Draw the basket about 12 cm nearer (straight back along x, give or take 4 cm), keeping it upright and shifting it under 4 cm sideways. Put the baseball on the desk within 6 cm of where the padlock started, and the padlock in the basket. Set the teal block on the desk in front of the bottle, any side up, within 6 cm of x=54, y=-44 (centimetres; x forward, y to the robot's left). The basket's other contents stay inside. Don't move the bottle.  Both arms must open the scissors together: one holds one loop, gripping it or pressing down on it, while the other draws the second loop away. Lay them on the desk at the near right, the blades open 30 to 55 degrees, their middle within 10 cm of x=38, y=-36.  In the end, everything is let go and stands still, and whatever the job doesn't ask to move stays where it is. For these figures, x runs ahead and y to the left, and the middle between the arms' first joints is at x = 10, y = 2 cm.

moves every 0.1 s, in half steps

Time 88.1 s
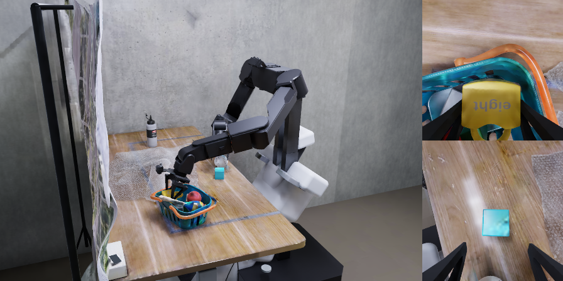C520 R510687684498581442400500503075e513668788 L458687587461590481458501591064e549615604

R494502500 L505512504
R494502500 L505508504
R496500500 L503504503
hold
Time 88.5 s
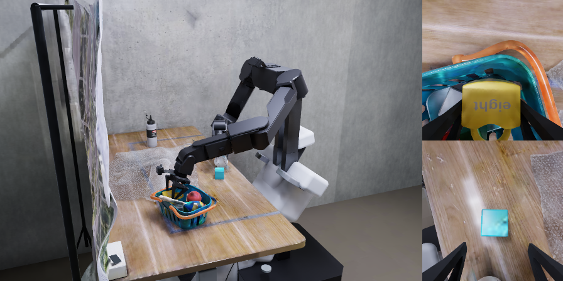C520 R510687684498581442400500503075e512668788 L458688588461590481458501591064e549616604

hold
hold
L501500503500498500514
L500500500500498500509
L499500502502500501508
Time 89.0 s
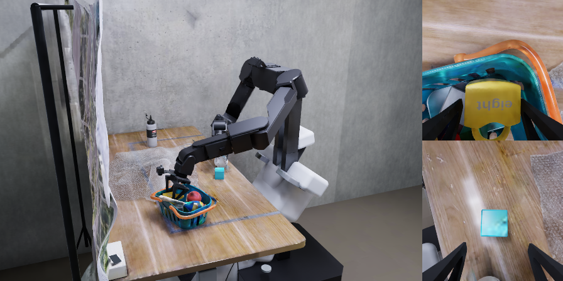C520 R510687684498581442400500503075e512668788 L459688587461590481457501590071e549616604

hold
hold
hold
L506482502
L509462503
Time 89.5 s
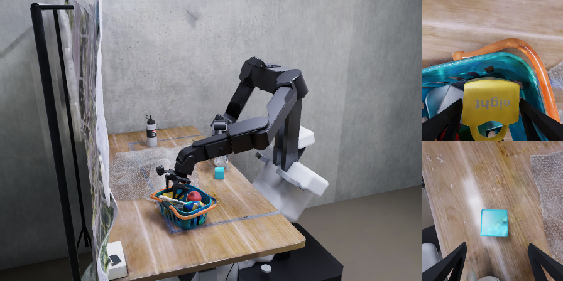C520 R510687684498581442400500503075e512668788 L459688589462591481456500590072e550615603

R502510494 L516440508499508502500
R503520491 L527428495497510503500
R505532487 L534428483494520504493
R504538484e500504487 L536442490494530504493
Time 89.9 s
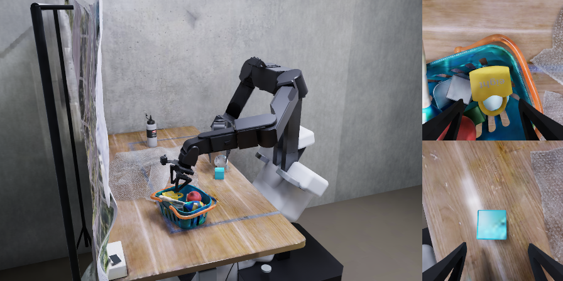C520 R509691682497582442400500504075e512668787 L463678592459590487468499595067e557611598

R508534479e502504484 L541458492492534504491
R507532481 L544464491493536502495
R502524482 L543468486493534502492
R502524484 L538470482492532504495
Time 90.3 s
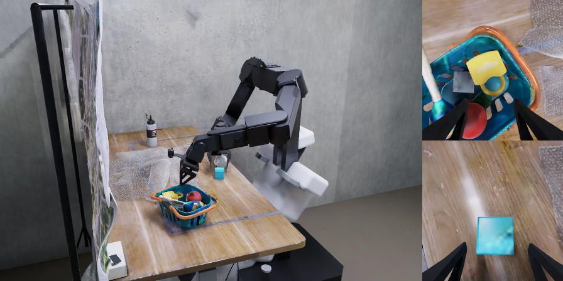C520 R510697679498582443400500504075e513669785 L470673593455589497494501600056e566606594

R502524484 L540480485493532502492e546488485
R502522484 L540486485491532501495e541490487
R502520484 L536488488495532502492
R502520484 L540498483494532500494
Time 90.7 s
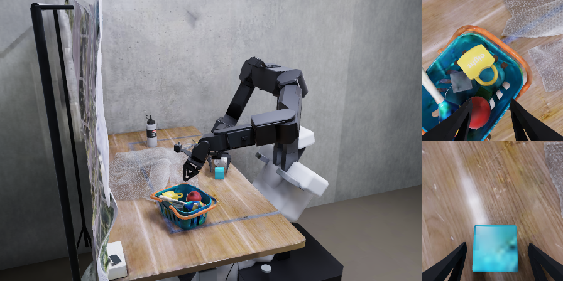C520 R509701676498582443400500504075e513669782 L475670596454588508523503597046e572604592

R502512488 L541500477494530500491
R502504494 L541502470492528499494
R501498496 L540498461491526501492
L537494464493526502495
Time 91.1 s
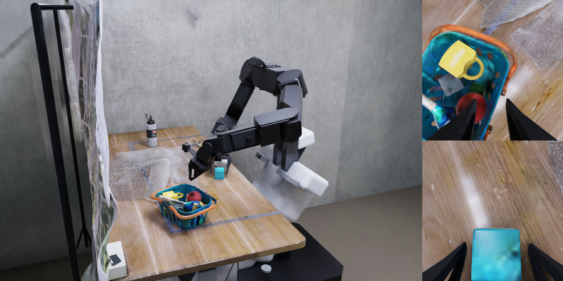C520 R510703676498582443400501504075e513670782 L482671598457588519549506587035e574603591

L537496464492522499491
R500498496 L532496465494518500494
L527494467494514500500
L519494466494504500500
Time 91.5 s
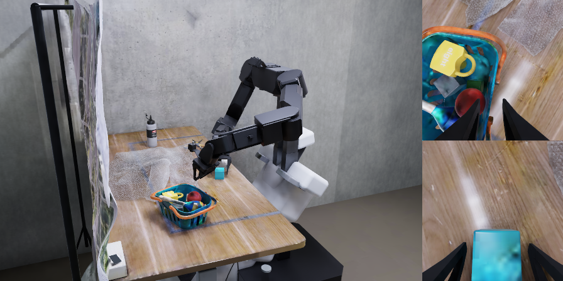C520 R510703675498582443400500504075e513670781 L486671597460588524563507578028e574601591

L519494471496504500495
L523496472494510500495
L524496468494512500500
L524494468496510500500
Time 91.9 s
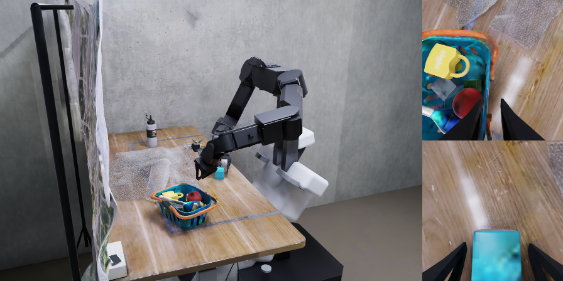C520 R510703675498582443400500504075e513670781 L488672598462588528571508570023e575601591

L518494468e514500497
L511494470496496500500
L506492472497494501500
L513502475496496499500
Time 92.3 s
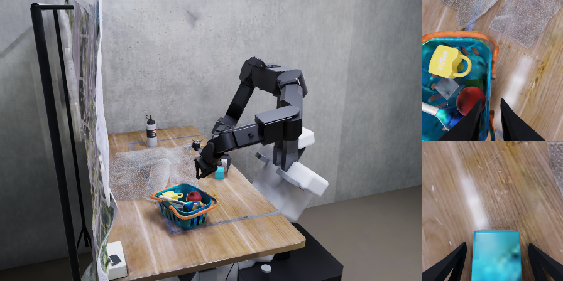C520 R510703675498582443400500504075e513670781 L488670596462588528572510568023e575601590

L513502477496496499500
L513502477496496499500
L511500483
L507502486
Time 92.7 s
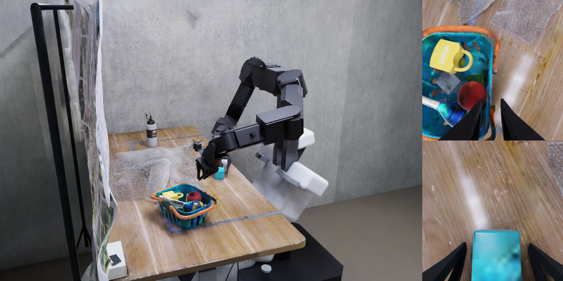C520 R510703675498582443400500504075e513670781 L490670594462589526571510569023e576600590

L504502495
hold
hold
hold
R500500500500500500460
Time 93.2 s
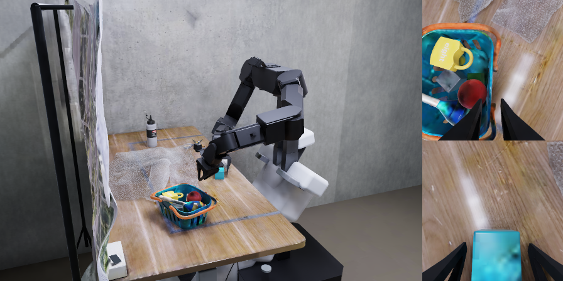C520 R510703675498582443400500504068e513670781 L490671594462589526571510569023e576600590

R500500500500500500460
R500500500500500500460
R500500500500500500460
R500500500500500500460
